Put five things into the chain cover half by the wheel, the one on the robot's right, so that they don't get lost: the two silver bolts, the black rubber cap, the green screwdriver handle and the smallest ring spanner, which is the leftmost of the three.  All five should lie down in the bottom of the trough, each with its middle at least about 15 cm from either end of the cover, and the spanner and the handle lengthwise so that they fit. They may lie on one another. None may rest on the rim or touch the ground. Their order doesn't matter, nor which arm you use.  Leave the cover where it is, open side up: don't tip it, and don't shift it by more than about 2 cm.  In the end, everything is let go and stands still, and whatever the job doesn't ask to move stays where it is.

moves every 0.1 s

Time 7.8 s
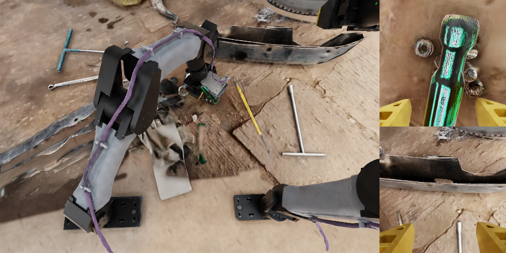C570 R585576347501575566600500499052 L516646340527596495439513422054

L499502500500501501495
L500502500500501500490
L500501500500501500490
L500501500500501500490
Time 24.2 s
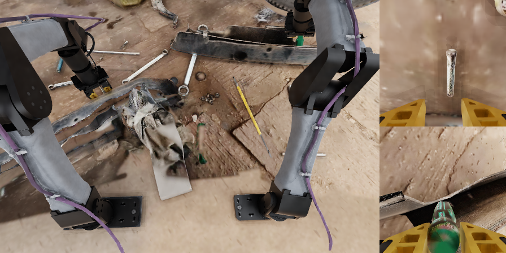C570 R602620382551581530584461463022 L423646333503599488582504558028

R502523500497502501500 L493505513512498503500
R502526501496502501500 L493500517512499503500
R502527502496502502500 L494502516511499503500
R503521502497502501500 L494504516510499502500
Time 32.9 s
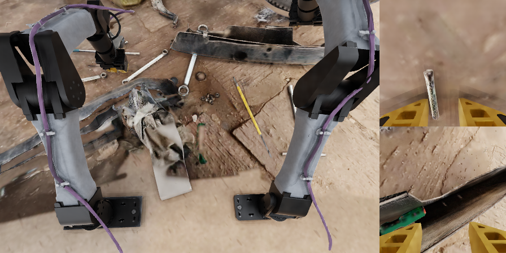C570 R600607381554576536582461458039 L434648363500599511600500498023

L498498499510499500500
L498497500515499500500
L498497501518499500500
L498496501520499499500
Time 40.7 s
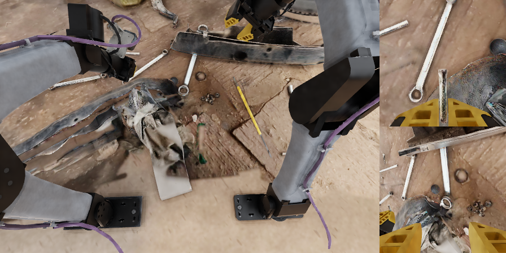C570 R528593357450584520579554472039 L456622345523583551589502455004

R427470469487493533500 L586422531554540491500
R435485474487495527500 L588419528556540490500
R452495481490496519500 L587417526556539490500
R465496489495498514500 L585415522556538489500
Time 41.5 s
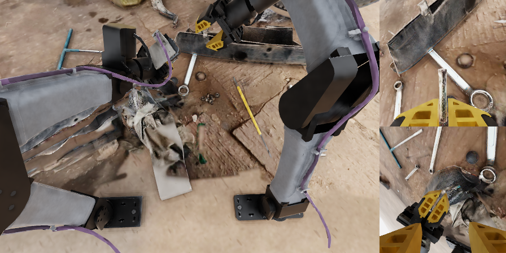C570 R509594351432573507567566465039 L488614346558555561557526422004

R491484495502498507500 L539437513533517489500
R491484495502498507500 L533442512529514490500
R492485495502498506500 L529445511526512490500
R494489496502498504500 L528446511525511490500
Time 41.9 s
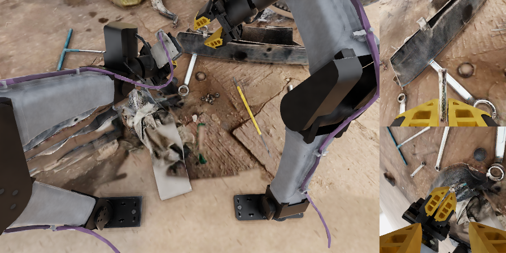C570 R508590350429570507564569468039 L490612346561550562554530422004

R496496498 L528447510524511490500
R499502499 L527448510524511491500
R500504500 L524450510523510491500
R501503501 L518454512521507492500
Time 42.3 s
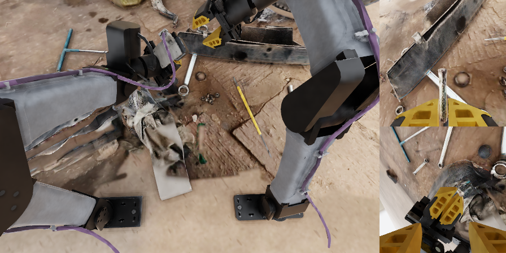C570 R507590349427568507563570468039 L494609345566545560550533420004

L512458513519504493500
L508462514517502494500
L505467513515501495500
L503471512513500496500
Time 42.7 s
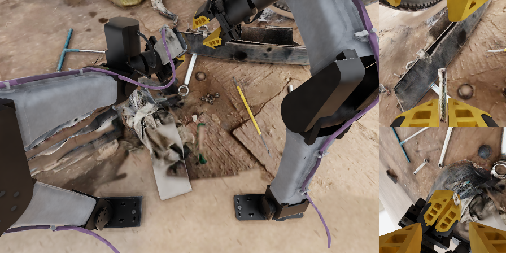C570 R507590349427568507563570468039 L497604347570538560548537421004

L502477510510499497500
L500484507507499498500
L500489505505499499500
L499494503
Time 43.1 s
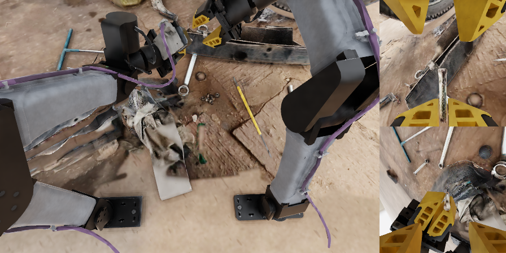C570 R507589349427568507563571469039 L497599349571532563549541423004

R501502500 L499497502
R501503500
R501504500
R501504500
R501503500
R501503500
R501503500
R501503500
R501503500
R501503500
R501503500
R496507500
R492511501
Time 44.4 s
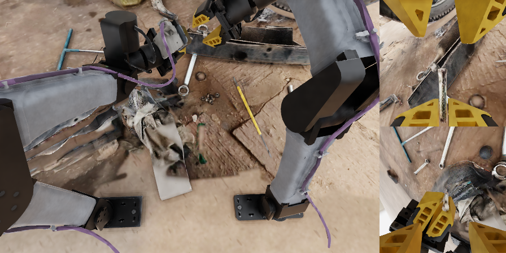C570 R507589349427568507563571469039 L497599349571531563549542424004

R489515502
R486516503
R486513504
R487511505
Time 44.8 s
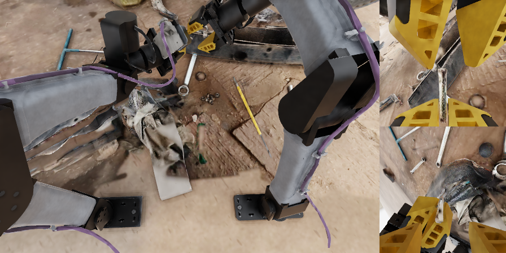C570 R503594349427569504564570468039 L497599349571531563549542424004

R488509506
R488508506502503500500
R491505505502502500500
R494502504
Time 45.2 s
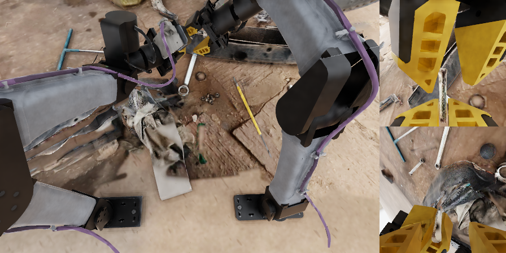C570 R500597349428569504564570468039 L497599349571531563549542424004

R497498504502502501500
R498498504502502500500
R498498503502502500495
R499498502501502500495
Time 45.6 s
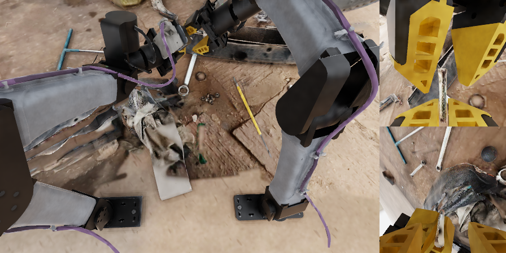C570 R500598350428569506564570468036 L497599349571532563549542424004

R499497501501501500490
R499495500502500500490
R499495499502500501490
R500495499501500501490
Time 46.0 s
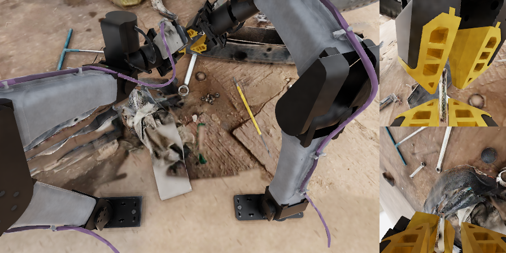C570 R500598351428569506564570467022 L497599349571532563549542424004

R500495499501500501490
R500494499501500501490
R501494499501500500492
R501496499500500500493
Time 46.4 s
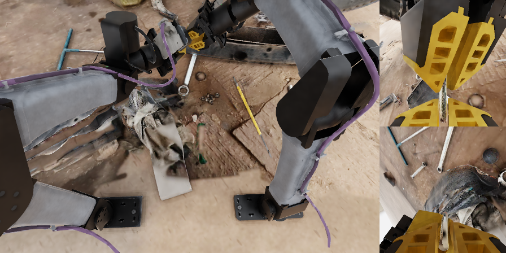C570 R499597351428569507563570468008 L497599349571532563549542424004

R501498499500500500495
R501499499499500500495
R501499499499500500495
R501499499499500500495
R501499499499500500505
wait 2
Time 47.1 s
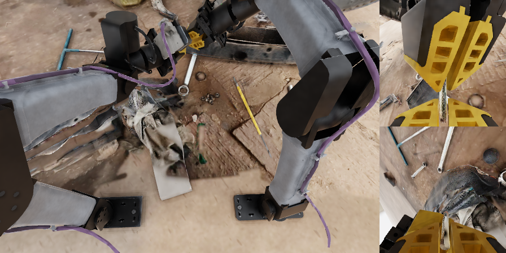C570 R499597351428569507563570468006 L497599349571532563549542424004

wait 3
L500502499
L500502499
L500502499
L499502499
L499502499
L499502499
L500503499
L500502499500500500517
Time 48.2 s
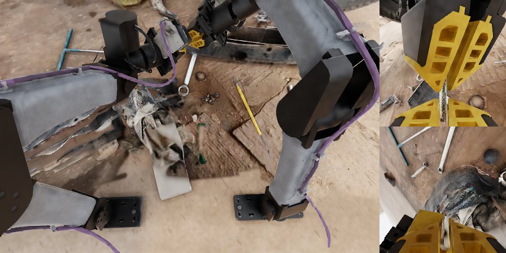C570 R499596351428569508564570468006 L497598349571531563549542424006

L500502499500500500517
L500502499500500500511
R499501501 L500502499
R499501502 L500502499
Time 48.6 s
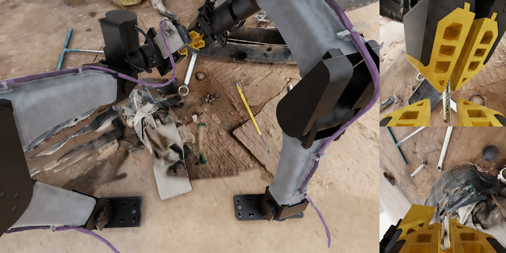C570 R500596350428569506564570467006 L497599349571532563549542424019

R499501502 L500502499
R500502502 L492500494
R500502502 L484497489
R507498503502500500500 L469495488497497500500
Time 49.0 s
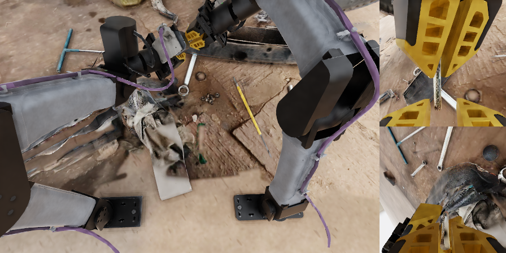C570 R499596350428569506564570467006 L495601347569534564550541424019

R514494505504499499500 L455489491494493499500
R525498514510498496500 L449494505486488499505
R535502523515498494500 L450507515476484499505
R545513533520496489500 L452517526469481498506
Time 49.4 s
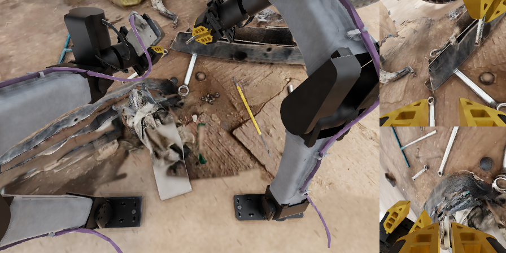C570 R506594353428568512565572475006 L478597350559539570561536429024

R552520541524495485500 L450518534466477497500
R557526550528493480500 L445527536463474497505
R560534555529492476500 L442535532460473497500
R559538557528491474500 L441540530460472497505
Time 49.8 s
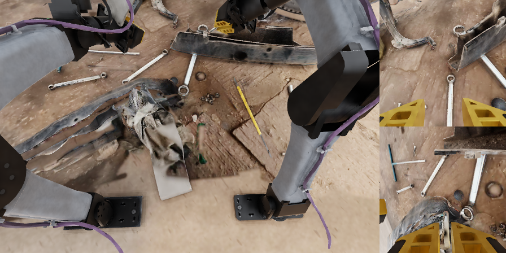C570 R522596365437573526575566496006 L462598365543556571578518439030

R557536555526490474500 L441542528460472497500
R550530550523490476500 L442554525462473498505
R545527543520491477500 L443565522463474498500
R536525532514493481500 L451579513467478498500
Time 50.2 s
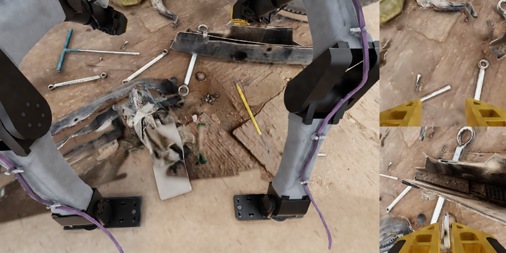C570 R536601378447576538585550516006 L444608379526574562591503459035

R528524524510495484500 L459585508471481497500
R520522517505497488500 L470579501477486497500
R515521511502499491500 L477567502483489498500
R512519508500501493500 L484548501488492498500
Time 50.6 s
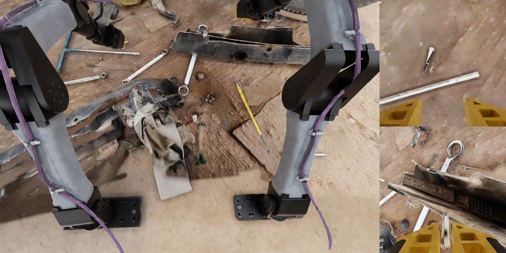C570 R539602382451576542587543524006 L435631382519585549596496471035

R511520505499502494500 L488534502492494498500
R511520505498502494500 L492521501494496498500
R510520505498502495500 L494515499495496498500
R509515506499502496500 L495512499495497498500
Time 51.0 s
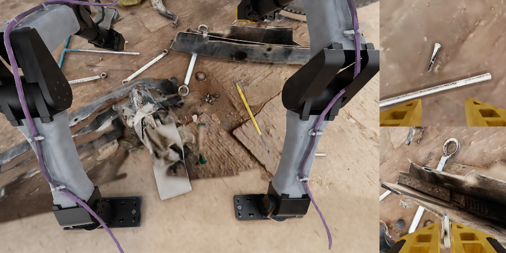C570 R540604382454578541589540524006 L433634383518586548596495473035

R507513505499502497500 L496513497495497498500
R504510504 L496513497495497498500
R501505503 L496514496495497498500
R499502502 L496513496495498499500
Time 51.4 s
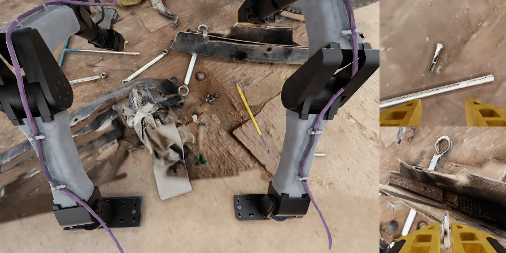C570 R542607383456580541590538522006 L432636383518586548597494475035

L498510496496499499500
L499505497
L501500498
hold
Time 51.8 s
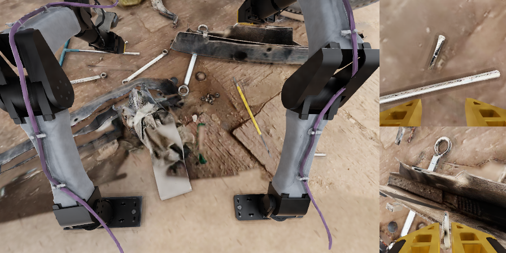C570 R542607383456580542590538522006 L432638382518588545597493476035

hold
R498499499 L501498501
R499499499 L500498501
R499498499
R499497500
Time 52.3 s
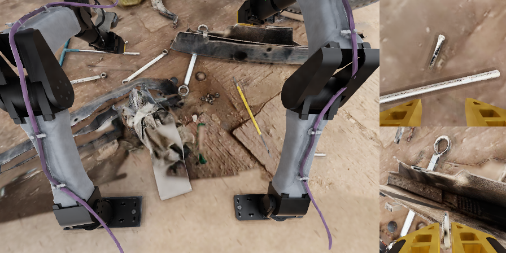C570 R542608383456580541590538522006 L432638382518588545597493476035

R499497500
R499497500
R499497500
R499505502 L501501506500499500500
R499513503499500500500 L502503511
R499526506498500499500 L503508519500497500500
R500535507497500498500 L506516519498495500500
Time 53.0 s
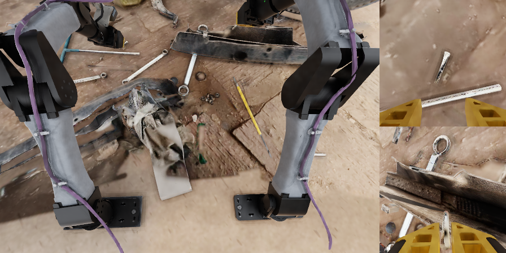C570 R542610384456580541590538522006 L431636388517586549597494477035

R501539509497500498500 L507522516496495500500
R502540509497500498500 L508522512495495500500
R502532509 L510522508496497500500
R502524508 L512522504496498500500
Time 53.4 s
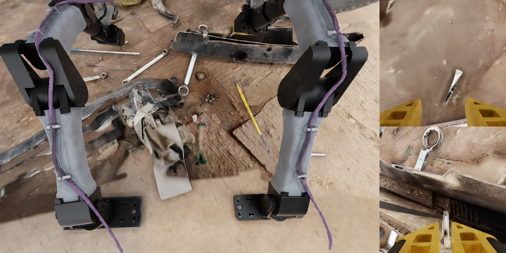C570 R542620386456581539590539520006 L430640393515586549598493482035

R503519509 L511522500496499500500
R503519509 L509522499497499500500
R503520510 L509520498
R503516511 L508518498
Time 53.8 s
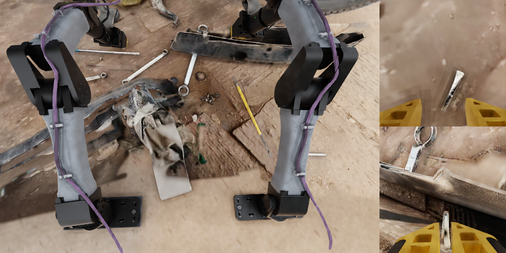C570 R542627388456582537590539520006 L431643393515587548598492483035

R503509512502500498500 L508519497
R504506511502500498500 L508521497
R503504507 L508518498
R503506501 L508512501
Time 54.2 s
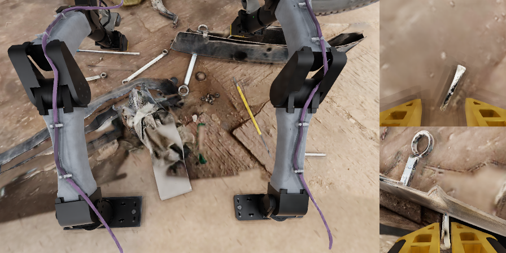C570 R542628392456580540590538521006 L431646392515588546598492484035

R502506496498499498500 L508509502
R502505496498499498500 L508509501
R502505495497500498500 L508509501
R502505495497500498500 L508510501
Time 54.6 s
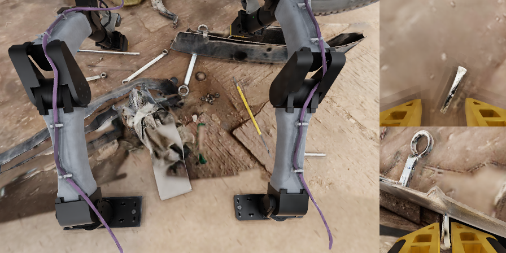C570 R543628392457581540590538521006 L431647393515587547598492484035

R502504496498500498500 L507507501
R502503497 L506507499
R501502498 L504507497
R500502498 L503507496
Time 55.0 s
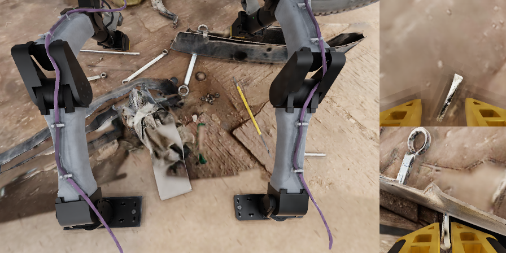C570 R543628392458582540591536521006 L432647394514586549598494483035

R500502498 L503507495497501500500
R500502498 L502507494497501500500
L502506494497501500500
R500498500 L502506494497501500500
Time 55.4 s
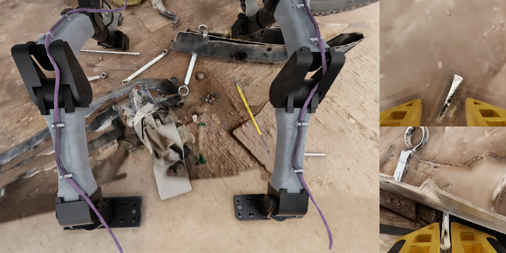C570 R543630391458582538591537520006 L432647394514586549598494483035

R500496501 L502506494497501500500
R500495501 L502506494497501500500
R499495501 L502506494497501500500
R499495501501500500514 L502506494497501500495
R500495501501500500512 L502506494497501500495
